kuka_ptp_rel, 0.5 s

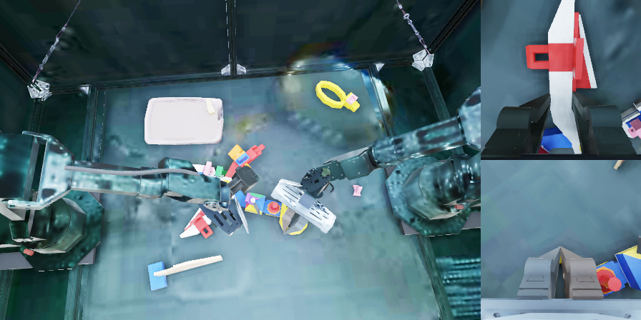R joints -7 9 41 56 32 77, -55 -92 28, -41 36 -84, 65 76 2, 0. L joints 1 20 17 2 55 -36, 2 80 25, 3 2 -100, 83 56 4, 24. Camera -168 27 795, 37 -3 -93, -9 -100 -1

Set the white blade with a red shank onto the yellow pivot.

L: PTP_REL {A1 0.66, A2 -1.54, A3 2.52, A4 0.33, A5 -1.19, A6 9.69}
L: GRIP(11.0)
